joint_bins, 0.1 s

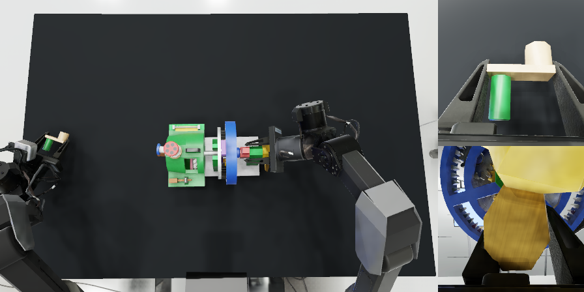R joints 20 110 -104 38 46 116, 409 -71 128, -2 85 -53, -100 -2 1, 34. L joints 33 113 -45 -68 -48 11, 455 469 44, 86 -26 -44, -32 -94 -7, 54. Camera 325 3 853, 14 0 -99, 0 -100 0

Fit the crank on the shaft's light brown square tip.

125 128 119 142 125 115 94 126 127 130 122 121 135 33
